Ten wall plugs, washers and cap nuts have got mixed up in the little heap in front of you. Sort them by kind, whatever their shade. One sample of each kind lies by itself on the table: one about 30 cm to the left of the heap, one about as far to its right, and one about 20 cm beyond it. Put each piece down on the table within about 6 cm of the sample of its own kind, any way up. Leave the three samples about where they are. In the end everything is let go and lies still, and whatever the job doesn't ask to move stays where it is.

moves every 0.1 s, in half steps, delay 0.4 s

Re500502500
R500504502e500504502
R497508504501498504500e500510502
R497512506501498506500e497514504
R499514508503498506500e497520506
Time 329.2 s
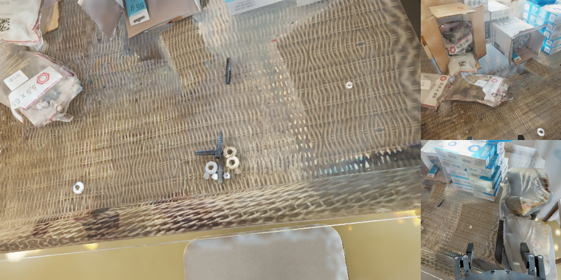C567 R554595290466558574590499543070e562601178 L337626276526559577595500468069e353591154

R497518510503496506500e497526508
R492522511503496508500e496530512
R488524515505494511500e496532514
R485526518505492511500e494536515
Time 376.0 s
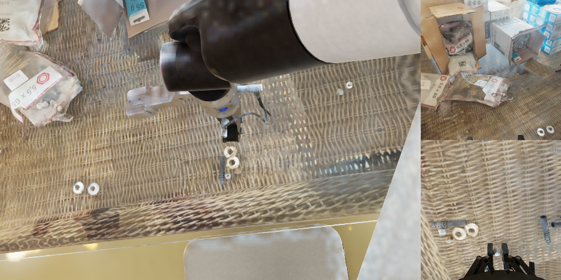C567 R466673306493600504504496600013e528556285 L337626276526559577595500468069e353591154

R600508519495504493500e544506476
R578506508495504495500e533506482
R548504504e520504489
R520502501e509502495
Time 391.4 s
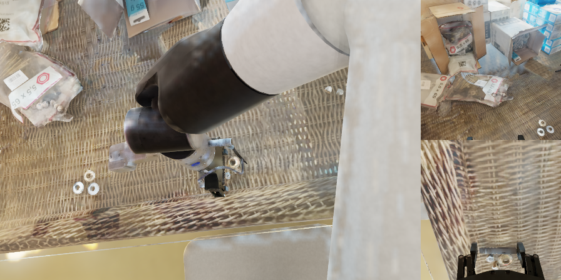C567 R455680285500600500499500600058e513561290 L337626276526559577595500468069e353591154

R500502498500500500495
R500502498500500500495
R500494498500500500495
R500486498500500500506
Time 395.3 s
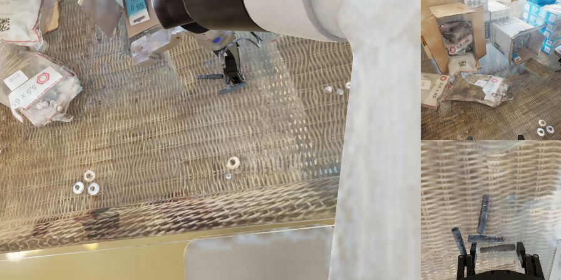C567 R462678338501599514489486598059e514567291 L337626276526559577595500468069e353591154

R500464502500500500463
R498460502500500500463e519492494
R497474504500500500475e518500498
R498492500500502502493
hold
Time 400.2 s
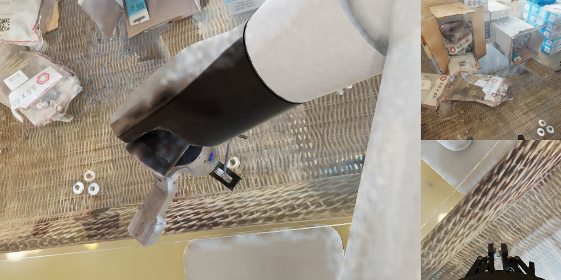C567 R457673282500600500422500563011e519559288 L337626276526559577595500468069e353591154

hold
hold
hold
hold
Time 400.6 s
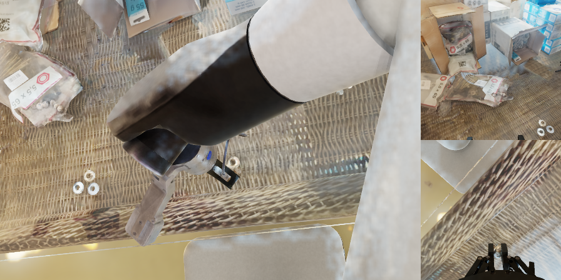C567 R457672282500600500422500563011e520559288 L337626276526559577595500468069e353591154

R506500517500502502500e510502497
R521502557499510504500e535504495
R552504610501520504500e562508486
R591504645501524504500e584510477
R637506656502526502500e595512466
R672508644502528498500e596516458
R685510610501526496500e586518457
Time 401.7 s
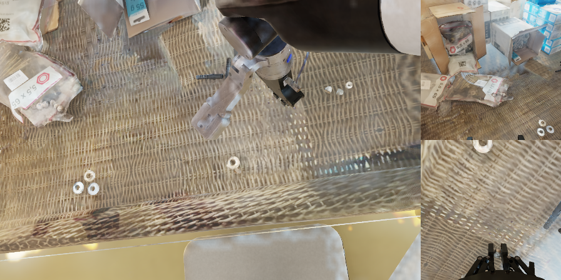C567 R488674318498600501435498576011e542562281 L337626276526559577595500468069e353591154

hold
hold
hold
hold
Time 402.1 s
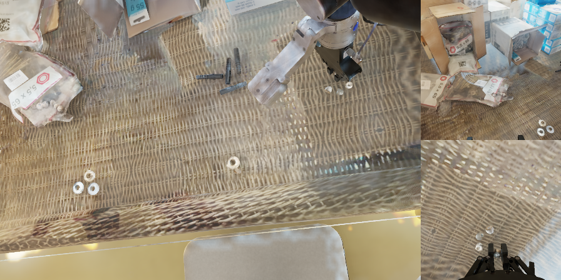C567 R507675325500600500441500581011e550564276 L337626276526559577595500468069e353591154

R499508504
R499516504
R498522500
R498520500e514540500
R498516500e521544497
R497512494498504502514
R499504496498502500507
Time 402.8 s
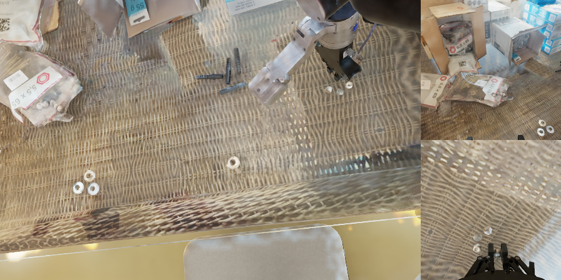C567 R507677326499600500441499581011e550565277 L337626276526559577595500468069e353591154

hold
hold
hold
hold
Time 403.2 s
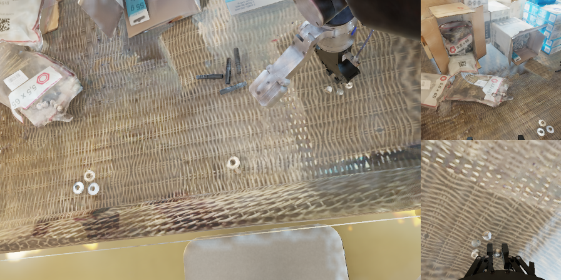C567 R507680326500600500442500581016e552570277 L337626276526559577595500468069e353591154

hold
R500488500
R500474500
R498464502502500500517e518502484
R498462502502500500517e520504485
R498480500500500502512
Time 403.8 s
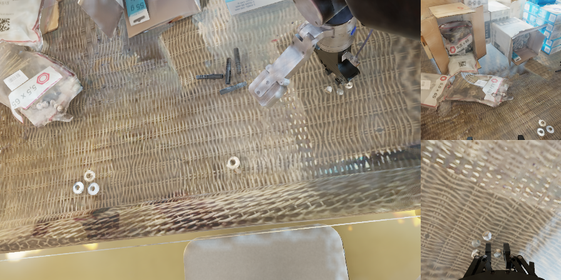C567 R507679326500600500442500581018e552570276 L337626276526559577595500468069e353591154

R500494500
hold
hold
R484498498502490500500e496498503
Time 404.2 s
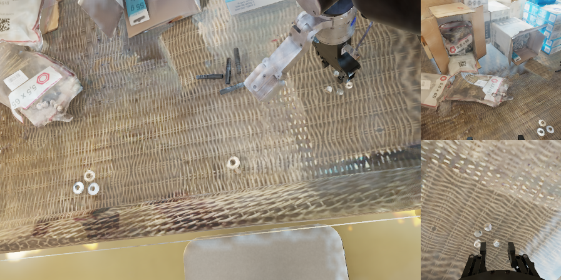C567 R506673325500600500441500581033e554570274 L337626276526559577595500468069e353591154

R439496486504460501500e478492517
R382494462506424501500e453488534
R344494431504396501500e431484545
R334498395502380500500e417482549
R350502369498376498500e409484544
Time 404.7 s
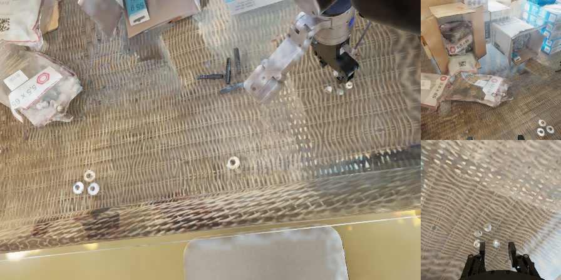C567 R504673325500600501436500577035e552570275 L337626276526559577595500468069e353591154

R383502361496386497500e415486535
R421502380494410497500e430490525
R460502420497446496500e454494514
R484502468500478498500e481498506
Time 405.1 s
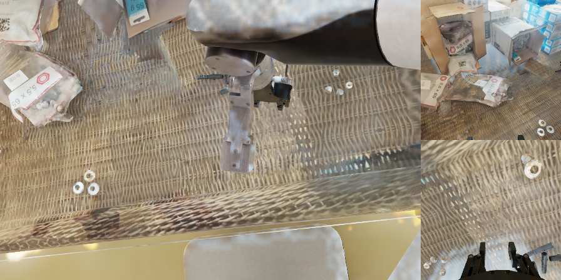C567 R474672309499600503401498511035e540567283 L337626276526559577595500468069e353591154

R497502492
R498500498
hold
hold
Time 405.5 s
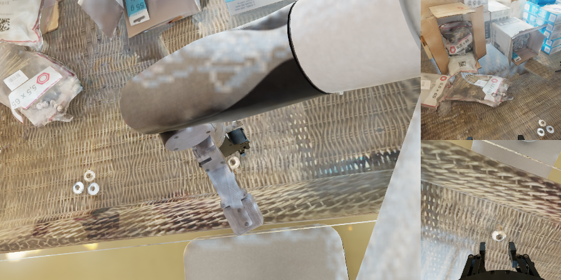C567 R460672289500600500409500458035e527565288 L337626276526559577595500468069e353591154

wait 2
R500512500
R498524500
R500526500
R500524500
R500522500
R502518500
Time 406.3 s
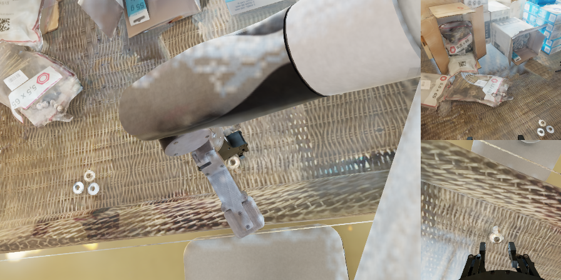C567 R459674289500600500410500456035e527566288 L337626276526559577595500468069e353591154

R502514500
R500512502
R500508502500500500495
R502504502500502500495
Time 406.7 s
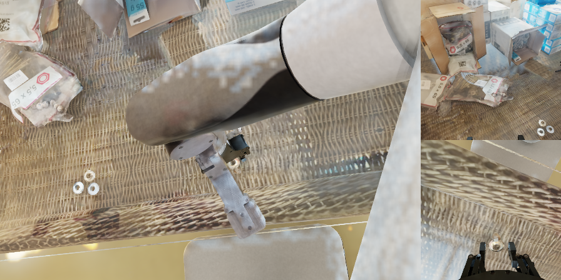C567 R459678289500600500410500456035e525568289 L337626276526559577595500468069e353591154

R502504500500502500491
R502502500498500500491
R500502500498500500491
R500502500500500500491
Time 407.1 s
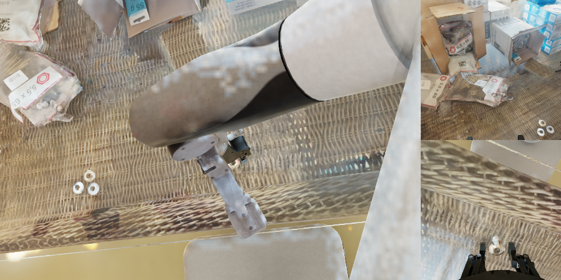C567 R459680289500600500410500456032e525569290 L337626276526559577595500468069e353591154

R500502500500500500491
R502502500500500500495
R502502500500500500495
R500492500500500500495
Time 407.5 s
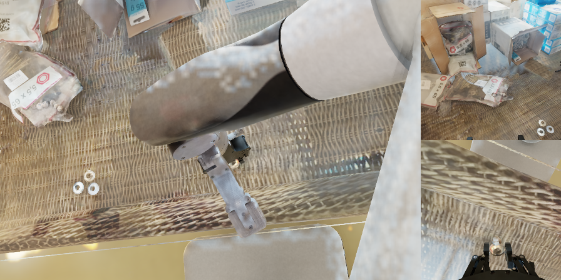C567 R459680289500600500410500456023e525570290 L337626276526559577595500468069e353591154

R500484500500500500506
R502464502
R500448502
R499464506
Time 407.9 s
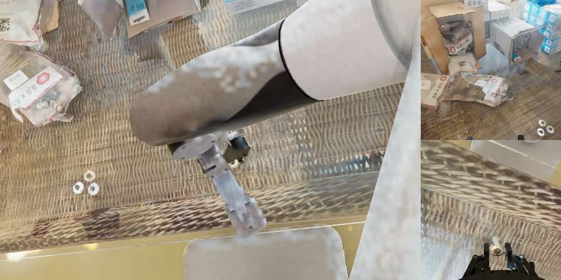C567 R459680289500600500410500456023e525569290 L337626276526559577595500468069e353591154

R499486506
hold
hold
hold
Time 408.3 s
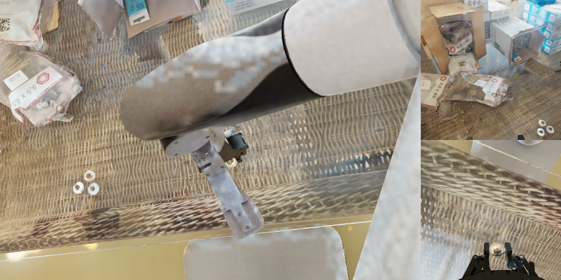C567 R459673288500600499410500456023e526566289 L337626276526559577595500468069e353591154

R490500503502502502500e496504501
R455506506505506507500e481518510
R411512504506510515500e457538518
R370514495505514521500e438558524
R337512482504518527500e422574522
R317506463500524532500e413586517
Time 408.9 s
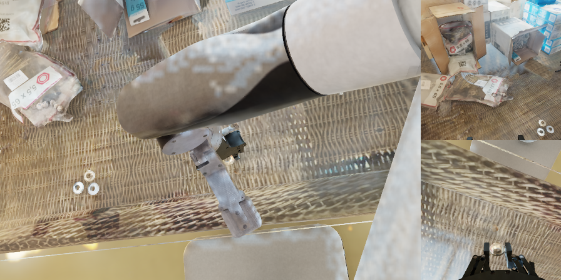C567 R457672289499600501409499458023e525566289 L337626276526559577595500468069e353591154

R313496447493528535500e412592506
R323484436487532535500e414592495
R344476433482532530500e419586485
R369474436480530526500e430574479
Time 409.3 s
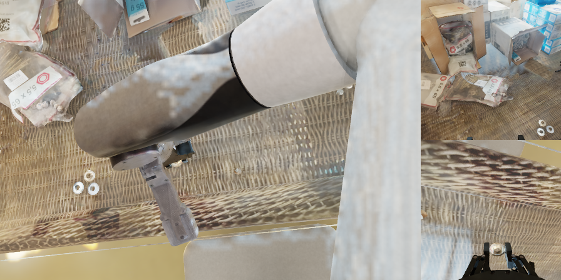C567 R429674289483598508406486470023e513578292 L337626276526559577595500468069e353591154

R404478449483524520500e448558479
R444486466488514511500e468536486
R478494485494506503500e487514494
R494498497
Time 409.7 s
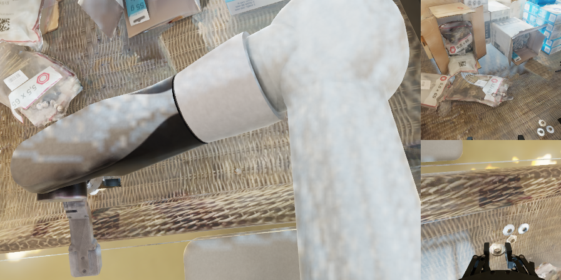C567 R395670279462592507407462495023e497594292 L337626276526559577595500468069e353591154

hold
hold
hold
R500512500
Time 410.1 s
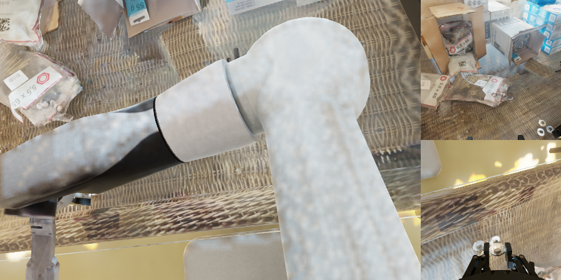C567 R385667273456590504410456506023e491601289 L337626276526559577595500468069e353591154

R500524500
R500532498
R500532498
R500532498
R500530498
R500522498
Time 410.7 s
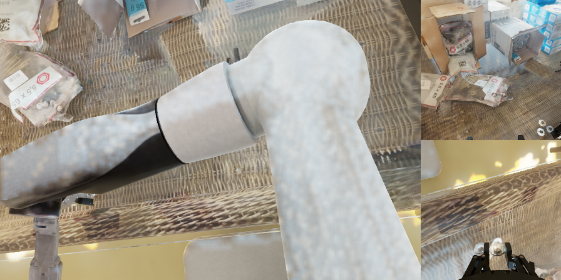C567 R385670273456590504410456506023e491602289 L337626276526559577595500468069e353591154

R500512498500500500514
R498504500500500500507e503514496
Re503512496
hold
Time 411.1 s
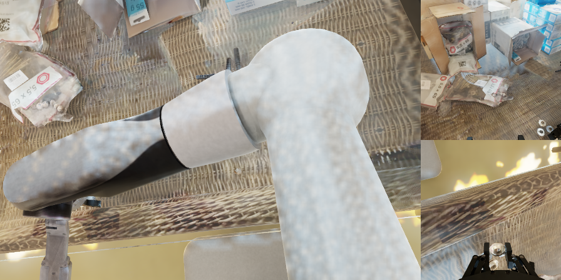C567 R385676273457590504410456506023e490605288 L337626276526559577595500468069e353591154

hold
hold
hold
R500488500
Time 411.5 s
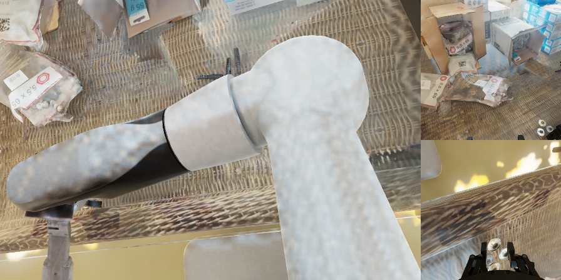C567 R385677273457590504410456506030e490607287 L337626276526559577595500468069e353591154

R500474500
R500444500
R500422502
R497446504
R499482504
hold
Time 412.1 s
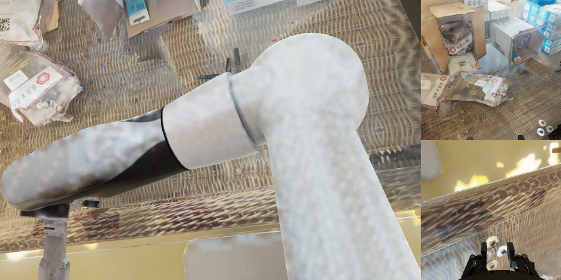C567 R385673273457590504410457507030e490605288 L337626276526559577595500468069e353591154

hold
hold
hold
R519506509504496497500e511492506
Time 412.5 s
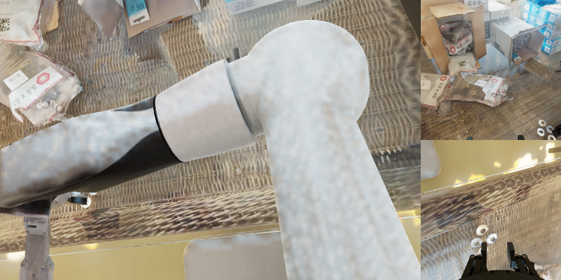C567 R385665273456590504410456506030e492601289 L337626276526559577595500468069e353591154

R573524530510488485500e542468516
R644540556514480472500e579436525
R704542574513478461500e612410523
R740532573510480457500e630396509
R749512554504484458500e633396490
R728494527495490463500e623406474
R677486504491494475500e599428467
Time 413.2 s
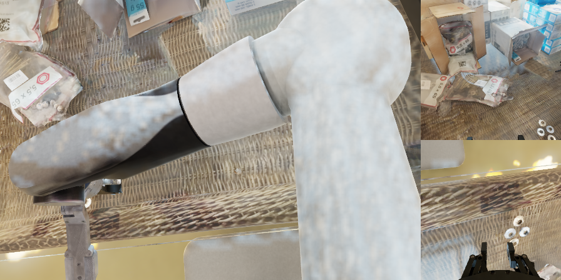C567 R406671279469595505405469493030e502593292 L337626276526559577595500468069e353591154

R605486498494498487500e562456474
R540492499e526482487
R508498501
hold
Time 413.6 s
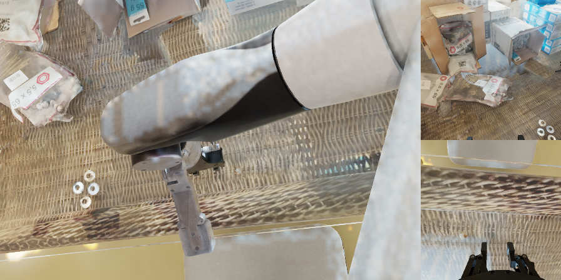C567 R452674286496600502402496481030e525575290 L337626276526559577595500468069e353591154

hold
hold
hold
R500512500
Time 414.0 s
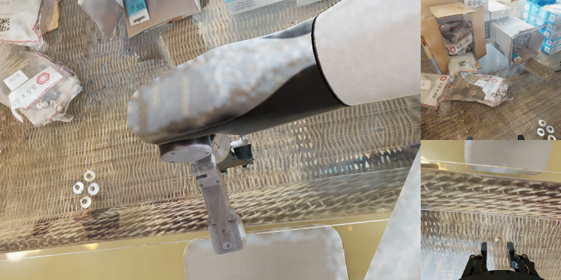C567 R462672285500600500402500481030e532570288 L337626276526559577595500468069e353591154

R500522500
R500524498
R500522498e483496506
R500522500e483494506
R502514502
R500512502
R500512500
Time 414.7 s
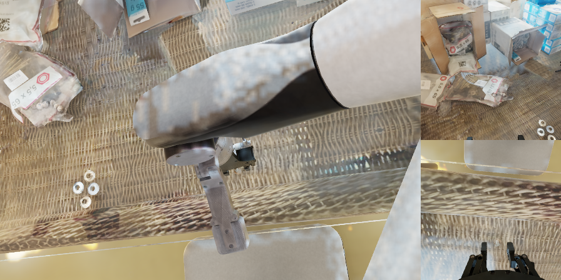C567 R462676285499600499402499481030e531572288 L337626276526559577595500468069e353591154

R500508500500500500470
R500504500500500500470
R498502500500500500482
R498500500500502500489
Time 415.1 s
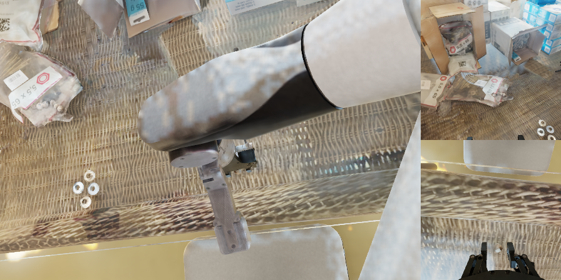C567 R462679285500600500402500481030e530571289 L337626276526559577595500468069e353591154

R500500500500502500489
R500500500500500500489
R500494500
R500486500
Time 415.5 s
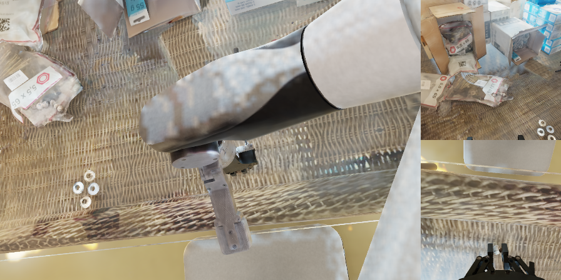C567 R462680285500600500402500481012e529572289 L337626276526559577595500468069e353591154

R500466500
R500450502
R497464504e501468492
R499486504e496480497
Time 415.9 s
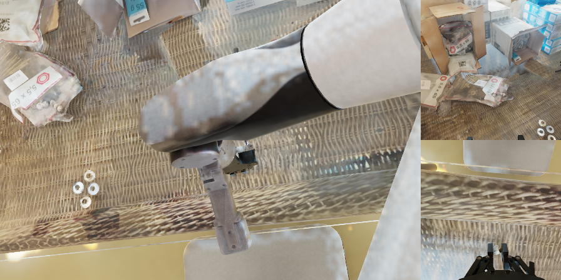C567 R462679285500600499402500481012e529571289 L337626276526559577595500468069e353591154

hold
hold
hold
hold
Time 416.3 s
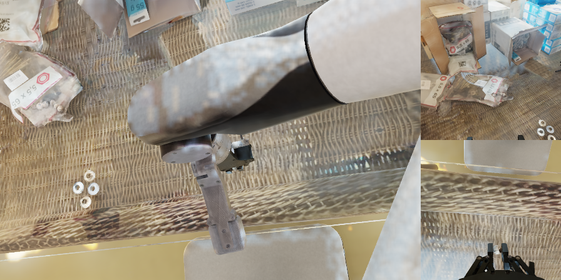C567 R462673285499600499402499481012e531567287 L337626276526559577595500468069e353591154

R513500520502504500490e513500496
R554502566502512500490e551500479
R612504614504522501490e593504456
R664506629504532501490e620508433
R694510605500534500490e620514419
R681512567498530500490e597516422
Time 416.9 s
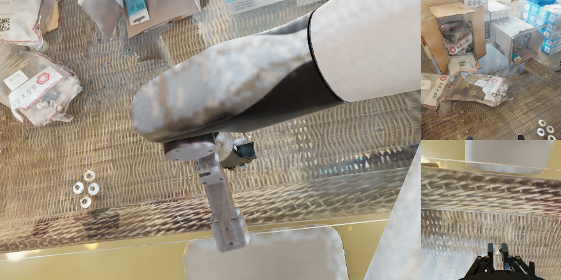C567 R464673288500600500402500482012e534566286 L337626276526559577595500468069e353591154

R625510533498522500490e562514444
R553504511498510500490e526508475
R512500504
hold
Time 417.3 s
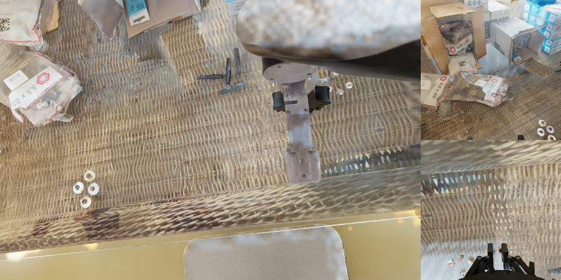C567 R497674310500600501400500500012e553568274 L337626276526559577595500468069e353591154

hold
hold
R500512500
R500524500
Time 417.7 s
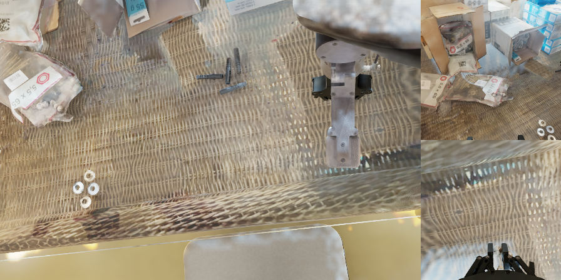C567 R508675313500600500400500507012e560570269 L337626276526559577595500468069e353591154

R500528498e506530501
R500516498500500500514e508526497
R499508496500502502507
hold
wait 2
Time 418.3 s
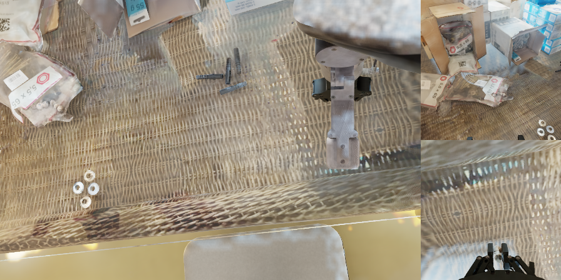C567 R508679313500600500400500507013e560572269 L337626276526559577595500468069e353591154

hold
R500486500
R500474500
R500438502500500500526
R500408502500500500526
R499434510504500501517
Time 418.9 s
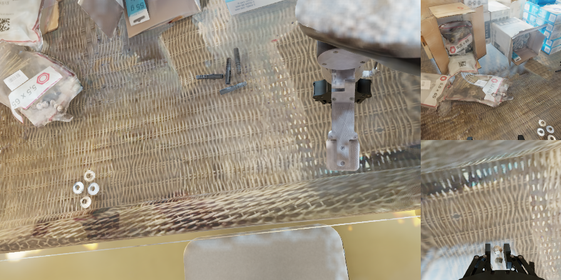C567 R508679312500600500400500508019e561573268 L337626276526559577595500468069e353591154

R499476510
hold
hold
hold
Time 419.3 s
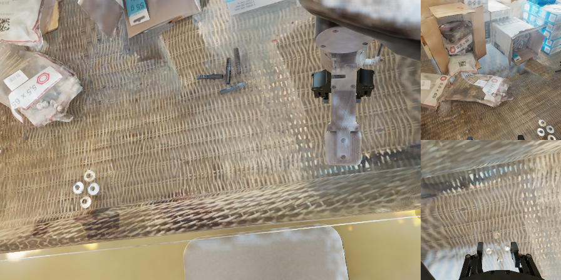C567 R508667312500600499400500508043e562570265 L337626276526559577595500468069e353591154

hold
hold
hold
hold
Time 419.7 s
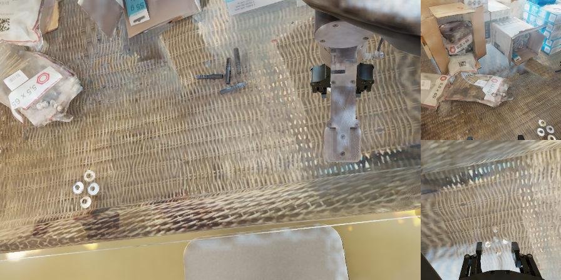C567 R508666313499600500400499508044e563569265 L337626276526559577595500468069e353591154

hold
hold
hold
hold
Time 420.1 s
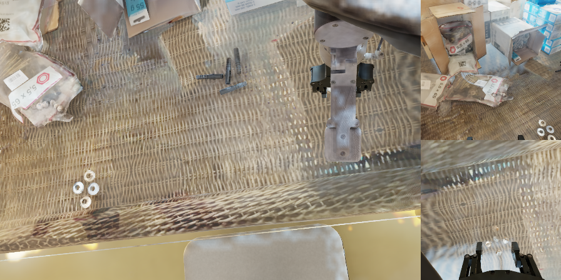C567 R508666313500600500400500508044e563569265 L337626276526559577595500468069e353591154

hold
hold
hold
hold
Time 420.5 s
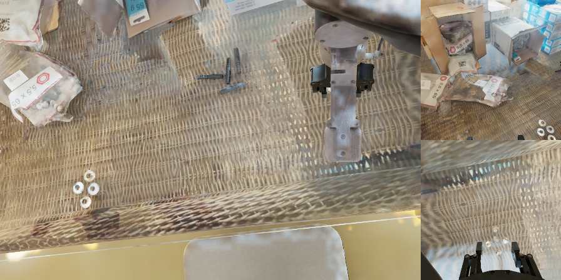C567 R508666313500600500400500508044e563569265 L337626276526559577595500468069e353591154

done
